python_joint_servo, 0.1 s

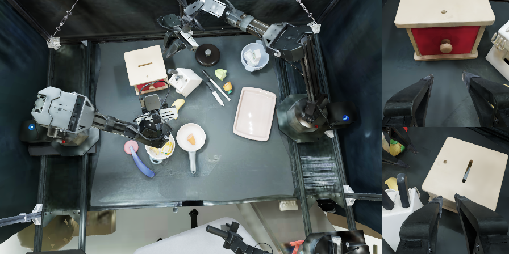R joints -42 36 -26 54 71 -90, 247 64 170, -44 66 -61, 83 56 1, 14. L joints -13 24 21 50 84 -139, 90 130 77, 84 17 -52, 20 -98 0, 40. Camera -235 -3 981, 23 -1 -97, -6 -100 -1
right.servo_j([-0.740, 0.630, -0.455, 0.947, 1.247, -1.571])
right.gripper.move(0.014)
left.servo_j([-0.234, 0.417, 0.360, 0.877, 1.461, -2.421])
left.gripper.move(0.040)

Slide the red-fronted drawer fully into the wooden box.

finish()
